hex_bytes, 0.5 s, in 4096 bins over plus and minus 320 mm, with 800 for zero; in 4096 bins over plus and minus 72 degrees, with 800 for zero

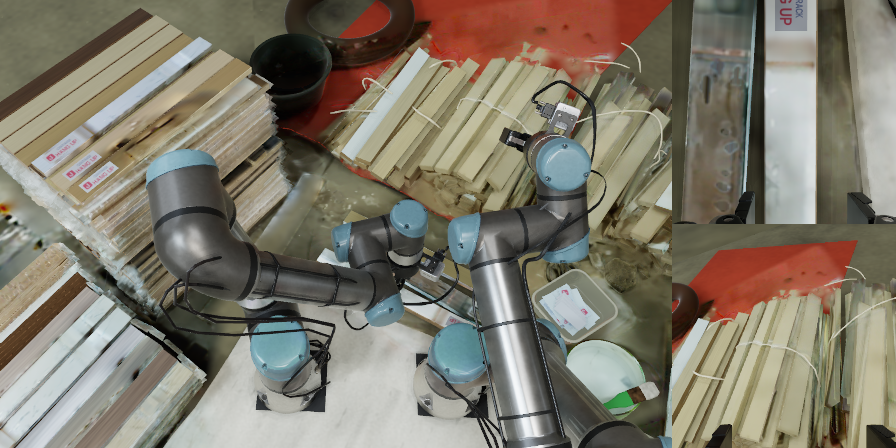R 373 972 801, 15 70 70, 92 15 -36, 88. L 124 1353 686, -1 100 0, -52 0 -85, 64. Camera 1418, -2 84 54, 100 2 0

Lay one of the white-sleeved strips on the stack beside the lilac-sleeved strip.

80080080080080080000078480287280080080043D
